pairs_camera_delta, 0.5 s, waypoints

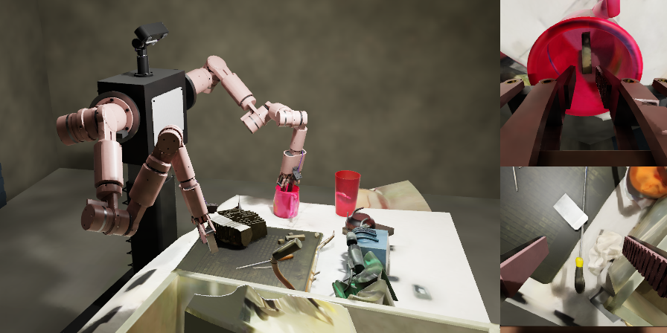R -108 223 1463, 29 92 26, 34 16 -93, 81. L 138 104 2065, -14 83 54, -84 18 -51, 24. Camera 885, 0 -94 -34

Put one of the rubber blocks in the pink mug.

L: position x=+0 y=-77 z=-81 rotation rx=-10.5 ry=+5.8 rz=-4.5 grip=+9
